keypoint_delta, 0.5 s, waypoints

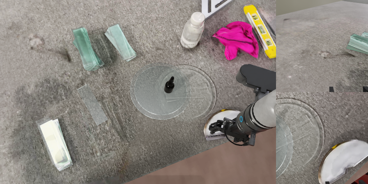R 253 646 121, 0 100 0, 94 0 -35, 61. L -416 572 186, 30 58 75, 92 1 -38, 62. Camera 705, 1 93 36, 100 -1 0

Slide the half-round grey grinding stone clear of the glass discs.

R526500488493500458509499544
